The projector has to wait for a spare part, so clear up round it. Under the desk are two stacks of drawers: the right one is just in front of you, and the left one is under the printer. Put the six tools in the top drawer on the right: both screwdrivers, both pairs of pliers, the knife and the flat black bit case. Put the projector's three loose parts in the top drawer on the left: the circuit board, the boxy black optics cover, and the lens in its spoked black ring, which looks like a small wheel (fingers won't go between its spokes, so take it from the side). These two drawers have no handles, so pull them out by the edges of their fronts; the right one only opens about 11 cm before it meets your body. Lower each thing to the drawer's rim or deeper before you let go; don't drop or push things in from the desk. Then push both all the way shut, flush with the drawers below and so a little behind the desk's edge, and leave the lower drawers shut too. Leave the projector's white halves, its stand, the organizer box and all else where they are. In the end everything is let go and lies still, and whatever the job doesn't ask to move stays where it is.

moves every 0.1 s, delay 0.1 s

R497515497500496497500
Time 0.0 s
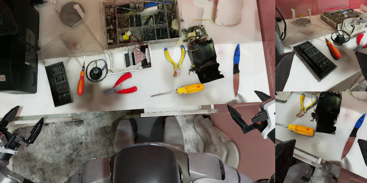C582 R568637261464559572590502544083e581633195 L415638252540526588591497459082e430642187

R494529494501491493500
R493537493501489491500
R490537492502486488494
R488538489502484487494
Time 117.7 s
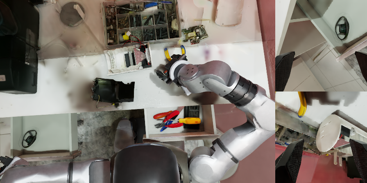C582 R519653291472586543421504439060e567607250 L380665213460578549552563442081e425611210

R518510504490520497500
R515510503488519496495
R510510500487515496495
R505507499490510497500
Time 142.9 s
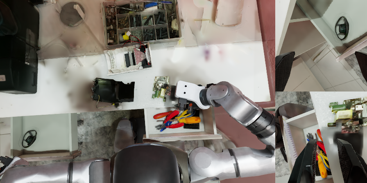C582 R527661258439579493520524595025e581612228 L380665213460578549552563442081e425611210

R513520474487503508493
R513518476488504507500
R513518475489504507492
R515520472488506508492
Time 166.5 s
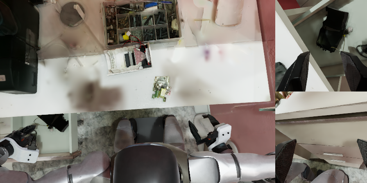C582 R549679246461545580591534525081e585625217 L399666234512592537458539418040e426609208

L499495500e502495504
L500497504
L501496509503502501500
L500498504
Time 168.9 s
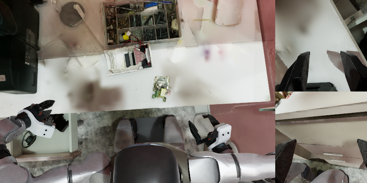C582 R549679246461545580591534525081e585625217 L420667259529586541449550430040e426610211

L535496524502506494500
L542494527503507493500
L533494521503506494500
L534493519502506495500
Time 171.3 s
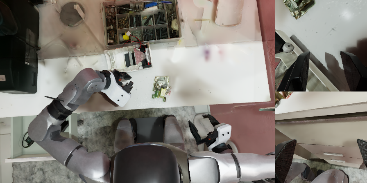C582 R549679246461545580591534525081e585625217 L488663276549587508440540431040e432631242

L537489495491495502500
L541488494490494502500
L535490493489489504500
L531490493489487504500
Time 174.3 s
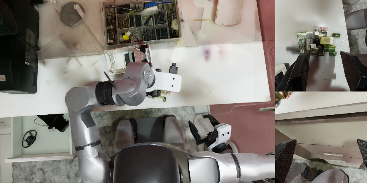C582 R549679246461545580591534525081e585625217 L514657270536593492484498401040e461621260

L509534495500500499500
L506527499
L505522503
L503516503
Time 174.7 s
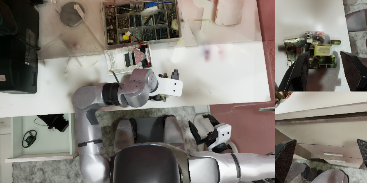C582 R549679246461545580591534525081e585625217 L517668268537592490483496402040e462628261

L501511503
L500506503501499500460
L499506502500499501460
L498505499499499501474
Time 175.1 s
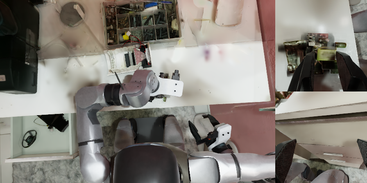C582 R549679246461545580591534525081e585625217 L518669268538592492483498401026e463629260

L498505499499500501474
L498505499499500501474
L497500497
L496494495
L495480494499500500490e495482500
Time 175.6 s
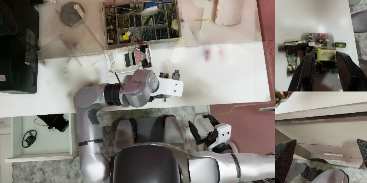C582 R549679246461545580591534525081e585625217 L517669268537593492484498401026e462628260

L497466495500500498490e494472499
L499474496
L501489496
L500497499
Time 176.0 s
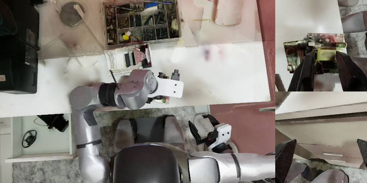C582 R549679246461545580591534525081e585625217 L517661266538592491483497401026e462623260

L500498501
L500498501
L500498501
L500498501
hold
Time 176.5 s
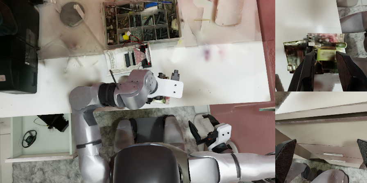C582 R549679246461545580591534525081e585625217 L517660266538592491483497401026e461623260

hold
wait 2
L492499502498496493490
L485498504497491486490
L479498503497488483490
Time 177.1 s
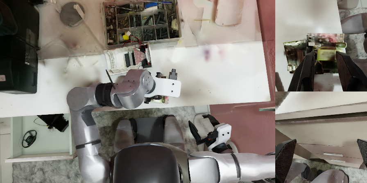C582 R549679246461545580591534525081e585625217 L513660268546589492490496401026e456626259

L479495500498488482490
L476494500500486483490
L474494499500485484490e461518471
L471493497501484486490e460512465
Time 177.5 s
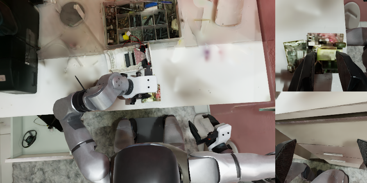C582 R549679246461545580591534525081e585625217 L503660269563578501509494401026e442635250

L470493495501484486490
L469494491501484488490
L467493492501483490490
L478493494502489493490
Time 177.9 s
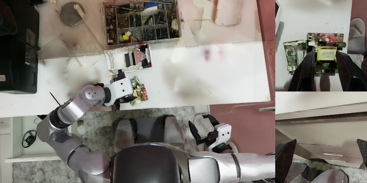C582 R549679246461545580591534525081e585625217 L489660266571569517533490406026e428638233

L477493493502489495490e483492462
L471495491501487496490e485490455
L472496491499487498490
L475491492501488498490
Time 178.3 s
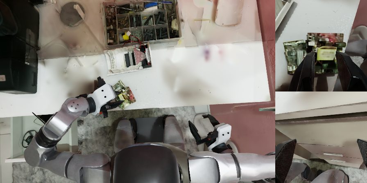C582 R549679246461545580591534525081e585625217 L479659264569566529548488413026e423638218

L469493490499487500490
L468498488497487501490
L466496489498486502490
L463499488496485504490
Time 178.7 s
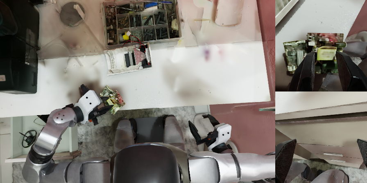C582 R549679246461545580591534525081e585625217 L468658259564567537561485422026e423637207

L464501487494486505490e502490471
L464501486494487505490e502485471
L463500485493487505490
L465498488495487504490
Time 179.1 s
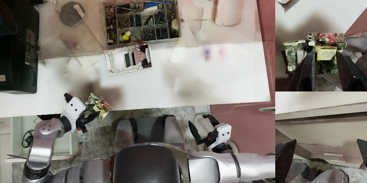C582 R549679246461545580591534525081e585625217 L457659254555573540572482432026e424635199

L464501486493486504490
L462504483491486504490
L462504483491486504490e507482478
L462505483492486503490e508483478
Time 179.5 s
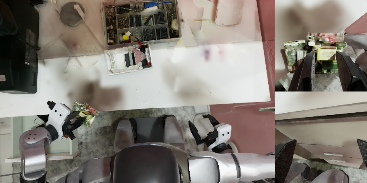C582 R549679246461545580591534525081e585625217 L445659249545579541582480447026e426632191

L462505482493486503490
L461506482493486503490
L461509480492487503490
L461512478492487503490
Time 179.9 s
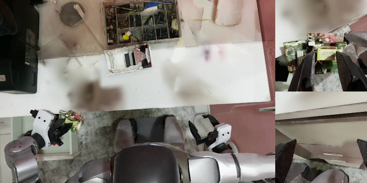C582 R549679246461545580591534525081e585625217 L433660243537583542590479462026e428628185

L461514476492487503490
L472512481493490502490
L474515480494491502490
L472519477494490502490
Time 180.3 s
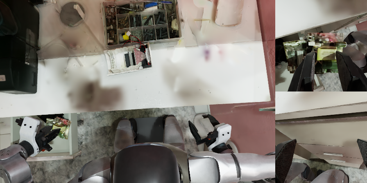C582 R549679246461545580591534525081e585625217 L422664238530586542594480474026e430626182

L467523473493488503490e506493491
L475518478494492503490e504492494
L479521478496493503490
L480525478498493503490
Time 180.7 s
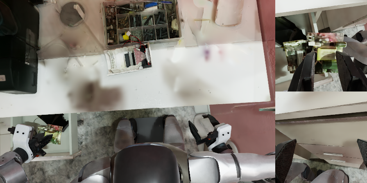C582 R549679246461545580591534525081e585625217 L413670232522588542597483484026e432627180

L476531473498492504490
L481524478497495504490
L484527478496495504490
L484531478495495505490
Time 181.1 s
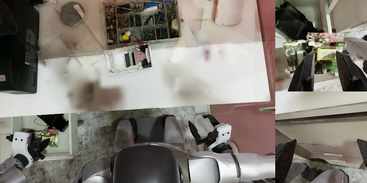C582 R549679246461545580591534525081e585625217 L406678228516587546599487490026e433631178

L482537475495494505490
L487529478495496504490
L489531479494496504490
L489535480493495504490
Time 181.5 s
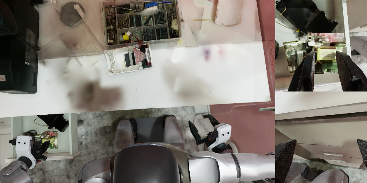C582 R549679246461545580591534525081e585625217 L401688224508588546600492497026e434637179

L488539480493495503490
L489541479492495503490
L491542479491496503490
L494539480490496502490
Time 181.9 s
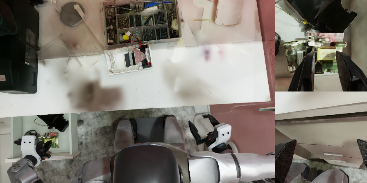C582 R549679246461545580591534525081e585625217 L397701222502590544600496503026e434643182

L496535481490497502490
L498529483491497501490
L499525484492498501490
L500516484493499500514
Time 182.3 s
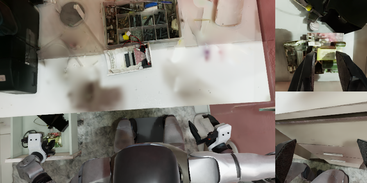C582 R549679246461545580591534525081e585625217 L395711222499592540600498507026e434648186

L500508484494500500514
L501503486495501500512
L501502488495501500500
L501502488495501500500
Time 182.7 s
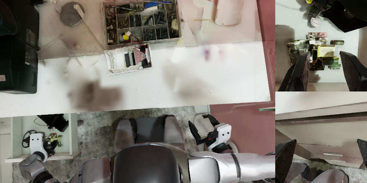C582 R549679246461545580591534525081e585625217 L395713221499592539600498508039e433649187

L501502488495501500500
L501501491497501500500
L500477492
L499452493
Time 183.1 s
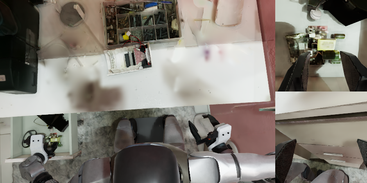C582 R549679246461545580591534525081e585625217 L395712216498594534600499507039e434645185

L499434500503499500500
L499430510507499499500
L497430511508500499494
L496429511508500500494
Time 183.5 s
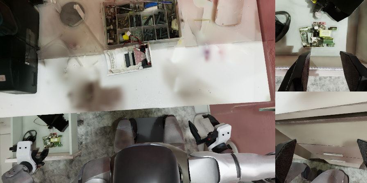C582 R549679246461545580591534525081e585625217 L394689215499594534600499506037e433633179

L495429511508499500493
L495428511508499500500
L496452508507499500500
L498476504505499500500
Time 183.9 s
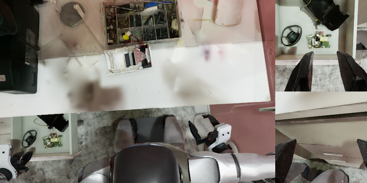C582 R549679246461545580591534525081e585625217 L393667218499592540600499505030e433624178

L499493501504498500500
L499497499502498500500
L499497499
L499497499
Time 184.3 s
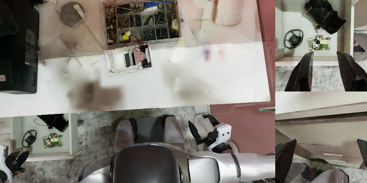C582 R549679246461545580591534525081e585625217 L393666218499591541600499505030e433623178

L499498499
hold
hold
hold
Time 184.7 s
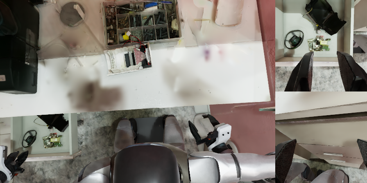C582 R549679246461545580591534525081e585625217 L393665218499591542600499506030e434624177

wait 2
L506511491503499500489
L512521483507498501489
L517529480508499502494
L518529484508502503490
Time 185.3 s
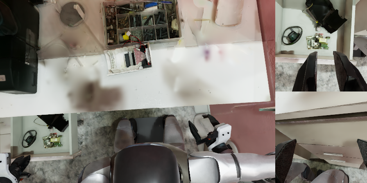C582 R549679246461545580591534525081e585625217 L396671212496587549599498511019e439628173

L517530483507502504490
L516530482506501504495
L517530482506501504495
L517530482506501505500
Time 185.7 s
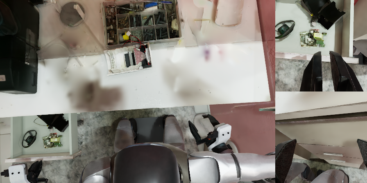C582 R549679246461545580591534525081e585625217 L402681205492581558599500513006e449637168

L516530481506501505500
L515531483506501507496
L515533484505500509500
L515533485505500509500
